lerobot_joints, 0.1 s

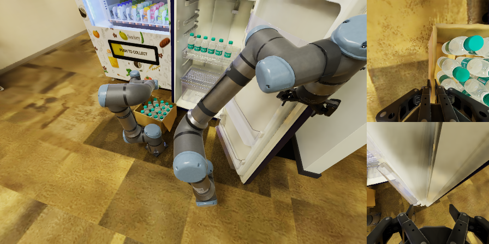R joints -139 -76 -44 -130 110 -46, 151 -453 727, 47 -1 -88, 0 -100 2, 88. L joints 132 -99 126 -116 -90 29, 190 577 148, -1 -2 -100, 24 -97 1, 12. Camera -402 -397 1095, 52 43 -74, 63 -77 0
{"right_j1.pos": -138.7, "right_j2.pos": -76.2, "right_j3.pos": -44.1, "right_j4.pos": -129.9, "right_j5.pos": 110.1, "right_j6.pos": -45.6, "right_grip.pos": 100, "left_j1.pos": 132.4, "left_j2.pos": -98.5, "left_j3.pos": 125.7, "left_j4.pos": -116.1, "left_j5.pos": -90.2, "left_j6.pos": 28.6, "left_grip.pos": 14}

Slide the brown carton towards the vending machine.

{"right_j1.pos": -138.7, "right_j2.pos": -76.2, "right_j3.pos": -44.1, "right_j4.pos": -129.9, "right_j5.pos": 110.1, "right_j6.pos": -45.6, "right_grip.pos": 100, "left_j1.pos": 136.4, "left_j2.pos": -96.0, "left_j3.pos": 122.8, "left_j4.pos": -116.8, "left_j5.pos": -89.8, "left_j6.pos": 31.6, "left_grip.pos": 0}
